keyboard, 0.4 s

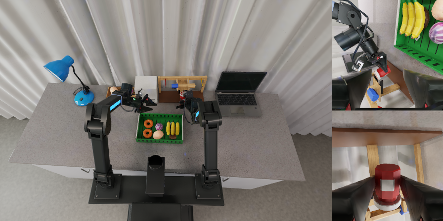R 121 999 675, -36 42 84, -93 -11 -34, 38. L -77 895 546, 86 51 5, -50 86 -5, 53. Camera 1094, 0 86 50, 100 0 0

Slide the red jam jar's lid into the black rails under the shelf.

R> a1 f1 w5 k1 x38
